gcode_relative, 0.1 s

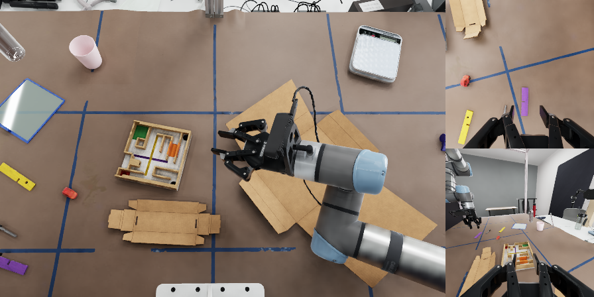R 422 -23 198, 33 87 -36, 94 -35 0, 41. L 165 499 87, 0 -1 -100, -96 27 0, 60. Camera 189 -20 792, 35 -1 -94, -1 -100 1

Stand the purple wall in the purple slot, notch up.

T1 G91 G1 X0.0 Y0.0 Z0.0 A0.0 B0.0 C0.0 S40.3
T2 G91 G1 X1.5 Y4.8 Z0.1 A0.0 B0.0 C0.0 S58.5
